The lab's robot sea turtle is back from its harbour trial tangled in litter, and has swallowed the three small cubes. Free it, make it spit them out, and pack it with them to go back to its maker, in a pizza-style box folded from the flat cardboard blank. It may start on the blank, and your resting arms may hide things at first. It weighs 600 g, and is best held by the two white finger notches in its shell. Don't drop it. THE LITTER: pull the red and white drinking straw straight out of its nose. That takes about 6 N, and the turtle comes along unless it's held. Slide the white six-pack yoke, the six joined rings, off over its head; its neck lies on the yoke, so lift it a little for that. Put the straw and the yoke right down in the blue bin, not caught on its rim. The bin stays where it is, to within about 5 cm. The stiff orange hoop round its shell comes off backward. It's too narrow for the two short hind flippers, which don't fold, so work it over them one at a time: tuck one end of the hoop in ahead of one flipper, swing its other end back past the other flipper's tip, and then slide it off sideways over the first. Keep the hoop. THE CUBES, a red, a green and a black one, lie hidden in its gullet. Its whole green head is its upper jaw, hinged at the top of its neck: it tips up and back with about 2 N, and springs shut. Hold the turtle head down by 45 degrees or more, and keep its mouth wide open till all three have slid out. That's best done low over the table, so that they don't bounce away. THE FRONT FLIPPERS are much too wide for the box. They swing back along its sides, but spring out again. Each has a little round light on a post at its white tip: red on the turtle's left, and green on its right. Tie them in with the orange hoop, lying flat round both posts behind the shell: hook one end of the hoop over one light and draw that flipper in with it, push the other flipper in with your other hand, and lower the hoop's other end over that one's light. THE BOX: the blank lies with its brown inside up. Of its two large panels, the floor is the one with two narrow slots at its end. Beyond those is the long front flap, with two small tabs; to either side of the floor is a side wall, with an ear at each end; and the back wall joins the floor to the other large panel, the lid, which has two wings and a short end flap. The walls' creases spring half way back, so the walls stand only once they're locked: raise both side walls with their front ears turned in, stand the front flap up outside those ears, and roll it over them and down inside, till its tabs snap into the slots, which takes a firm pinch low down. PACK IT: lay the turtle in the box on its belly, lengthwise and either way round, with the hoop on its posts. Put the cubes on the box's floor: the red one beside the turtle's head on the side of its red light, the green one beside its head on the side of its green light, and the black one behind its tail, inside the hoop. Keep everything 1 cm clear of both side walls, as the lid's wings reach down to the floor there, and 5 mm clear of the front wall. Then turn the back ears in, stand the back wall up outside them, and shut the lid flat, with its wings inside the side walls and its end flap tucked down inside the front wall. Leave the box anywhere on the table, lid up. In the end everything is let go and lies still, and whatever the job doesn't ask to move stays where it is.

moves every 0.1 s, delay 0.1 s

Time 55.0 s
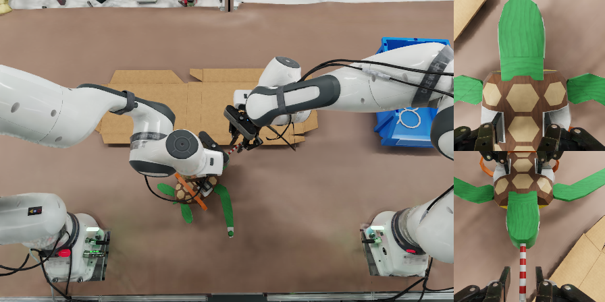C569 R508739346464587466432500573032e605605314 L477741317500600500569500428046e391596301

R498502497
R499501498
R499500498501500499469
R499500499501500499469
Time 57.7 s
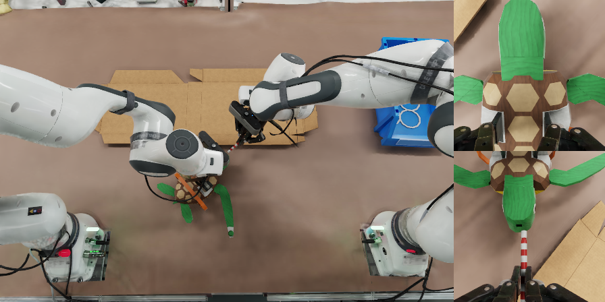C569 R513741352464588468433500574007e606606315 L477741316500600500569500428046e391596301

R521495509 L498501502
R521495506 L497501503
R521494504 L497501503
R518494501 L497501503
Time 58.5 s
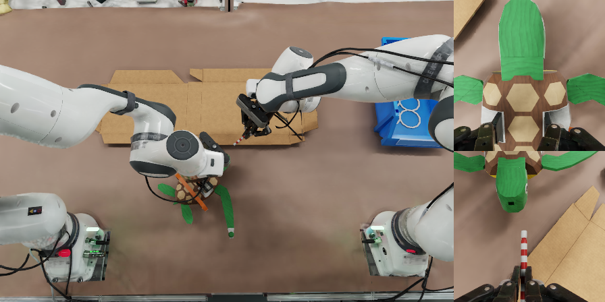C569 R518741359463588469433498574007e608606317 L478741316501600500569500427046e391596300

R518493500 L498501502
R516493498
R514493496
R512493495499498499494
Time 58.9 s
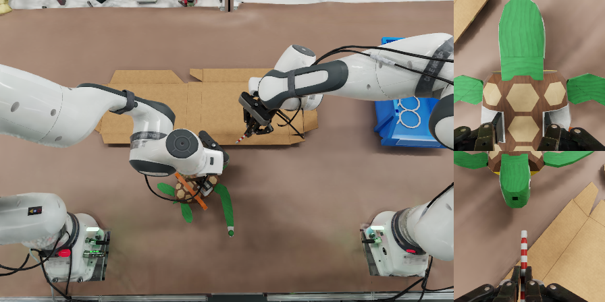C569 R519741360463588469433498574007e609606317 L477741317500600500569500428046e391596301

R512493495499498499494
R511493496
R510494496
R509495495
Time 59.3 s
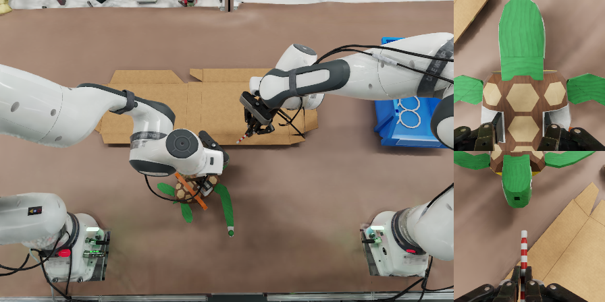C569 R520741360463588468433499574007e609605317 L477741317500600500569500428046e391596301

R509496495
R509496496
R509496496
R508496496
R508496496
R508496496
R508496496
R508496496
R508496497
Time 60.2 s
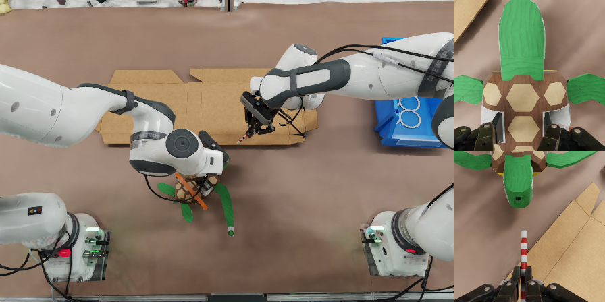C569 R521740359464587468433499574007e609605317 L477741317500600500569500428046e391596301

R506497498
R503498498
hold
hold
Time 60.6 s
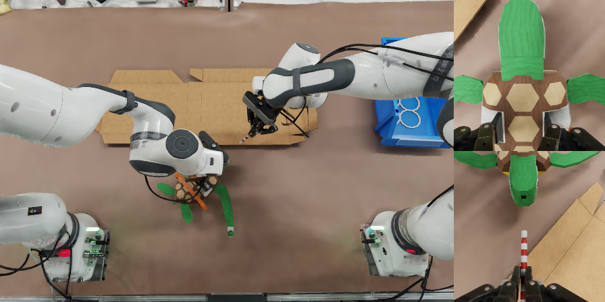C569 R523739359465588468432500573007e610604316 L477741317500600500569500428046e391596301

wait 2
R499501502
R499501502
R499501502
R499501501
R499501501
R499501501
R499478501
R498455501
R500433501
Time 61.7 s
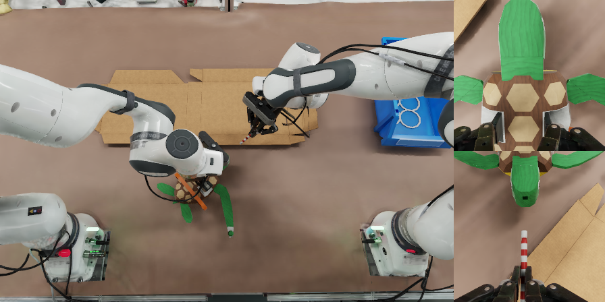C569 R523738359465588467431500573007e611603314 L477741317500600500569500428046e391596301

R503418501
R515417502500503499494
R526422503500505499494
R535441505500507499494
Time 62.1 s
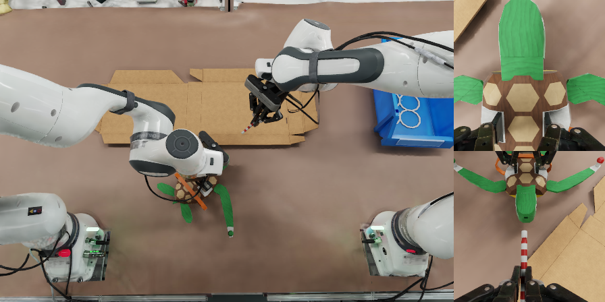C569 R525713360464588468432499573007e619596304 L477741317500600500569500428046e391596301

R542460506500508499494
R546473506499508499494
R534485503499507500494
R533490503499507500494
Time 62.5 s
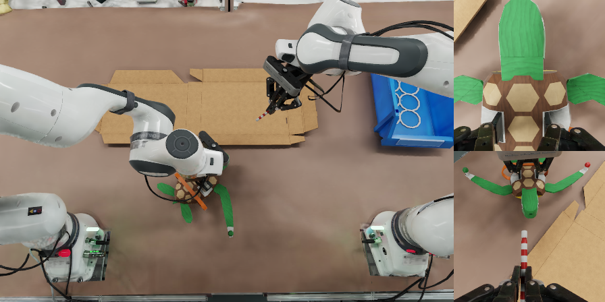C569 R536703363463588470436499577007e625592296 L477741317500600500569500428046e391596301

R535493504499507501494
R540493505499507501494
R532493504499506502494
R533492504500505503494
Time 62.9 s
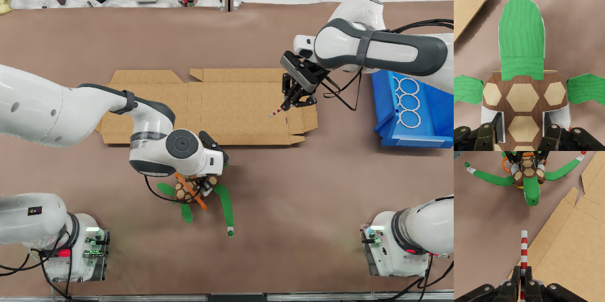C569 R549702366463589472442501582007e629591291 L477741317500600500569500428046e391596301

R535493504500505503494
R540493505500506503494
R531493504500505503494
R532493504500505503494
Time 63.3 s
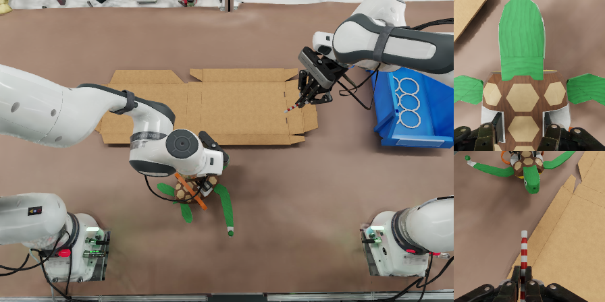C569 R559702368462589474447502585007e632590288 L477741317500600500569500428046e391596301

R533493505500505503494
R539494506500506503494
R531494505501505503494
R533494505501505503494
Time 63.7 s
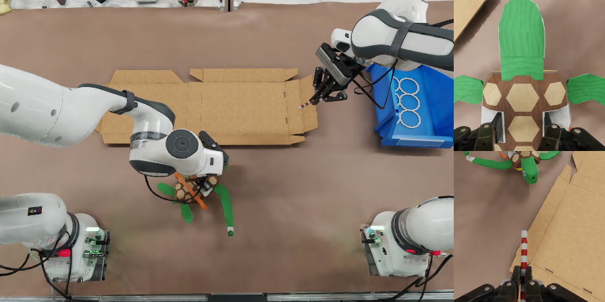C569 R571702371459588477453502588007e634589285 L477741317500600500569500428046e391596301

R535493505501505503494
R540493506501505503494
R532493505501504502494
R534494505501504502494
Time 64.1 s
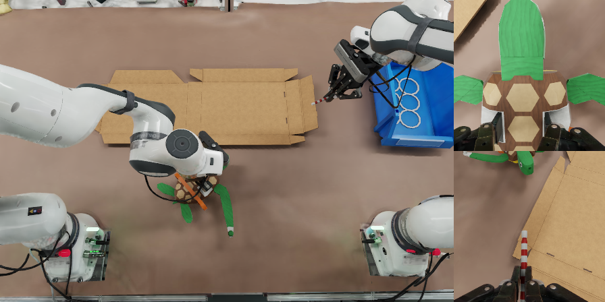C569 R581702374457588479458501591007e636589283 L477741317500600500569500428046e391596301

R535494506501504502494
R541494507501505502494
R532494505501504502494
R533494506501504502494
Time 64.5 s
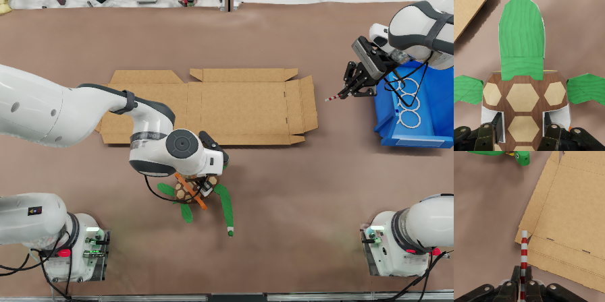C569 R594702377456588482464501593007e638589281 L477741317500600500569500428046e391596301

R535494506501505502494
R540494508501505502494
R532494506501504502494
R533494506501504502494
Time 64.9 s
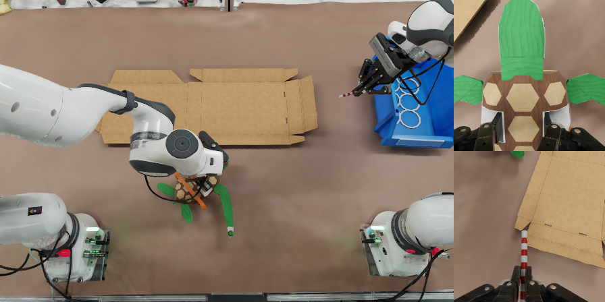C569 R603702379455588484469501595007e639589281 L477741317500600500569500428046e391596301

R535494507501504502494
R540494509501505502494
R531493508501504502494
R533493510501504502494
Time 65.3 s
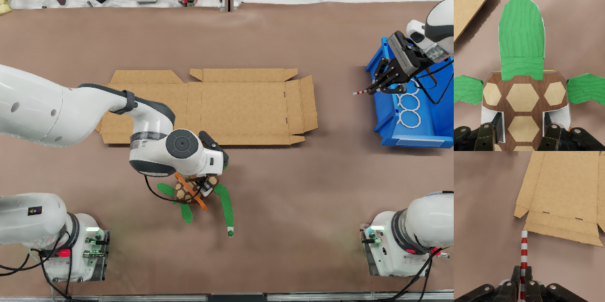C569 R616702381453588487476501597007e640589281 L477741317500600500569500428046e391596301

R535493512501504502494
R540494514501505502494
R532495513501503502494
R534497514501503502494
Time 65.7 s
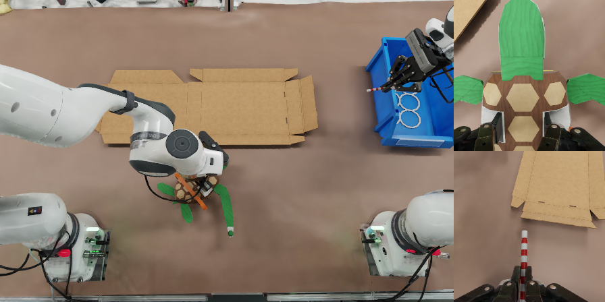C569 R626701382452587491481500598007e641589281 L477741317500600500569500428046e391596301

R536498516500504501494
R542499518500505501494
R534500516500503501494
R536500516500503502494
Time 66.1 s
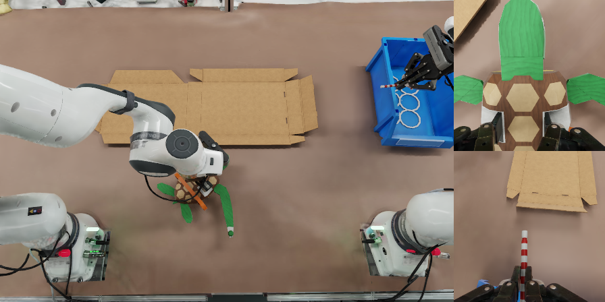C569 R637700385452587494487500599007e643589282 L477741317500600500569500428046e391596301

R538500517499503501494
R543500519499504501494
R535500517500503501494
R537500517500503501494
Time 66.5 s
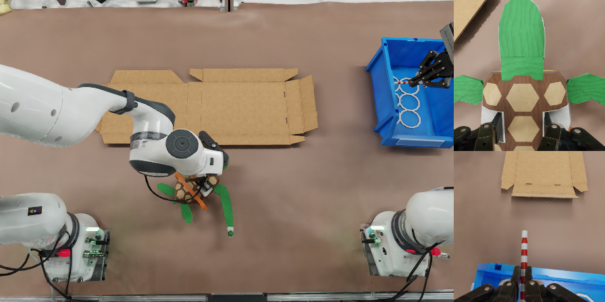C569 R648700387451587497493500600007e644589286 L477741317500600500569500428046e391596301

R539500517500504501494
R544499518500505501494
R535500516500503502494
R536505516500503502494
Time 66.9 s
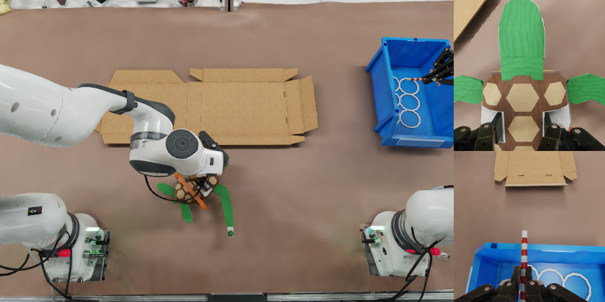C569 R659700390451587500499500600007e646590291 L477741317500600500569500428046e391596301

R537510518500504502494
R537512519500504502494
R527524517501503502494
R515535516
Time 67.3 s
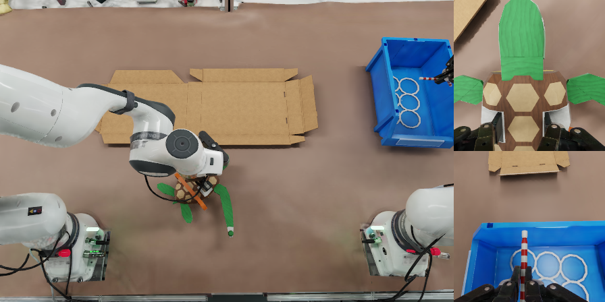C569 R670703392452588501504501600007e648591296 L477741317500600500569500428046e391596301

R504530515502500503494
R500533516502500502494
R499534516503501502494
R499537516504501502494
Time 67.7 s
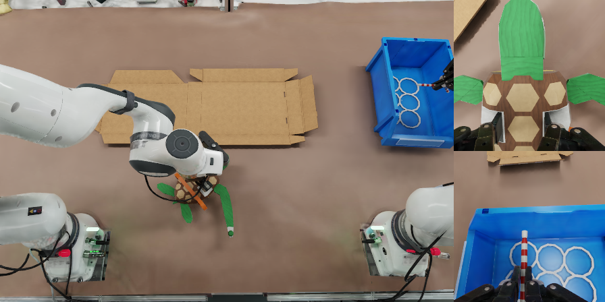C569 R673713392451587499503503600007e650594304 L477741317500600500569500428046e391596301

R498541515504501502494
R498544513504501501494
R498545512503501501494
R499545512503501501494
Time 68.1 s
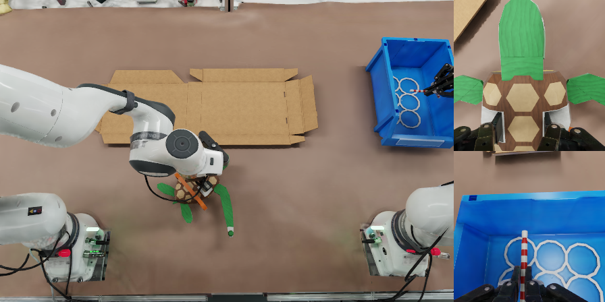C569 R673723393451587499503503600007e651596310 L477741317500600500569500428046e391596301

R499545512504501502494
R500543512504502501494
R501542511504502501494
R501537510503502501494
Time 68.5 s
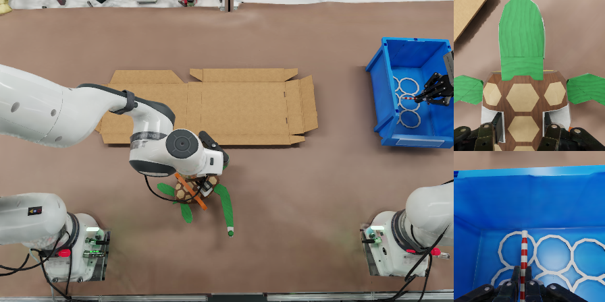C569 R672737393451587499503503600007e652600318 L477741317500600500569500428046e391596301

R501532510503501501494e501515524
R501528511504501501494
R502525513504501500494
R503518514504502500494
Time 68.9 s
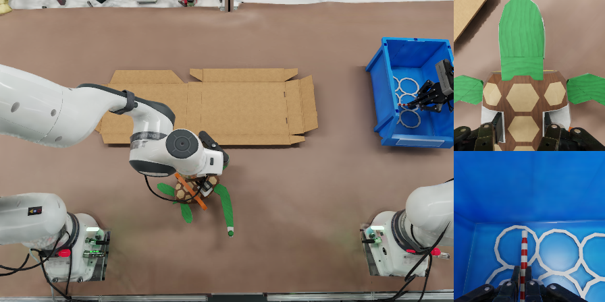C569 R672745392450586499503503600007e654603323 L477741317500600500569500428046e391596301

R503512514503502499494
R502507515503501499524
R502504515503501499524
R502503514504501499524
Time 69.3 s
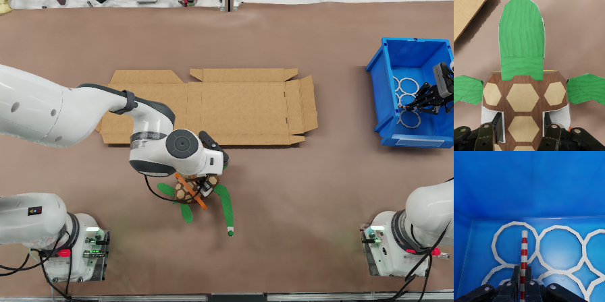C569 R672748392450586499503503600018e654605325 L477741317500600500569500428046e391596301

R502503513503502500513
R502504512503502500500
R502504512503502500500
R502504512503502500500
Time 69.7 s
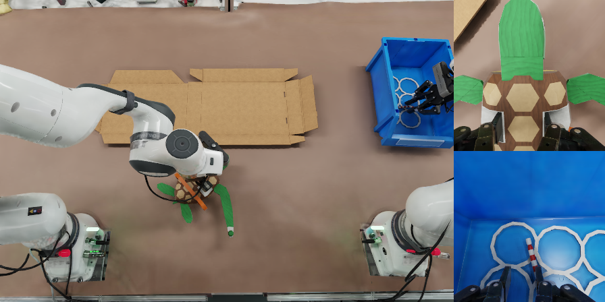C569 R672748393450586499503503600031e654605325 L477741317500600500569500428046e391596301

R502504512503502500500
R502504512503502500500
R503504510
R503504507
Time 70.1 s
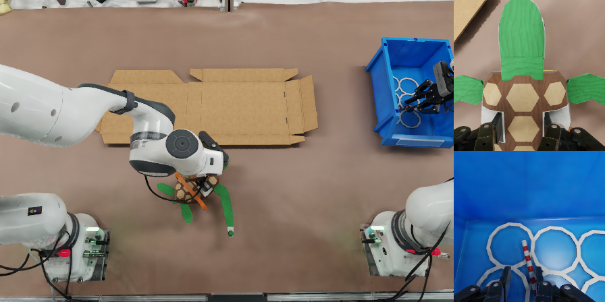C569 R672748395449586502505501600031e654605325 L477741317500600500569500428046e391596301

R502479504
R501454502
R499431500
R497415494
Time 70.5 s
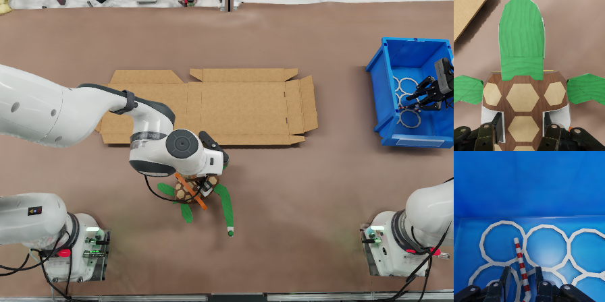C569 R673745398450587503504499600031e653605324 L477741317500600500569500428046e391596301

R496430490
R495430486
R495432484497500499500
R496450483496500499500
